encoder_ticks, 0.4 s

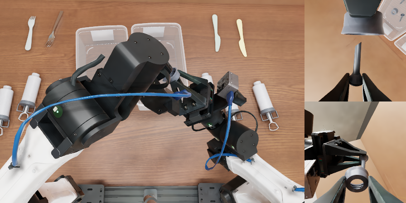R joints 32 66 23 83 -21 46, 236 -41 398, 44 67 60, 89 -23 -40, 31. L joints -49 85 116 -67 -21 109, 279 10 441, 76 -35 -54, -18 69 -70, 18. Camera 22 35 892, 32 -4 -95, -1 -100 4
2408,2798,2304,2996,1808,2573,31,1485,3015,3371,1286,1808,3291,18

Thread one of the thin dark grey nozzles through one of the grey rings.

2408,2798,2304,2996,1808,2573,24,1486,2981,3323,1311,1827,3277,11
